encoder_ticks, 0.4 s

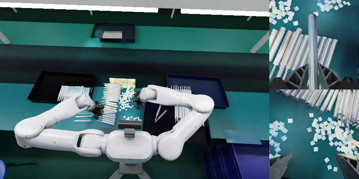R joints 21 -44 -26 -120 48 36 35, 351 -19 136, 15 39 -91, 94 23 25, 69. L joints 91 21 -72 -128 -49 22 -45, 266 229 100, 5 -39 -92, -99 -16 1, 15. Camera -124 -16 1130, 52 0 -85, 3 -100 2
2290,1549,1751,686,2600,2462,2450,69,3088,2286,1226,590,1489,2298,1535,15

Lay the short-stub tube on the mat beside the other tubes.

2336,1630,1717,689,2549,2410,2528,83,2934,2424,1567,700,1543,1927,1491,0
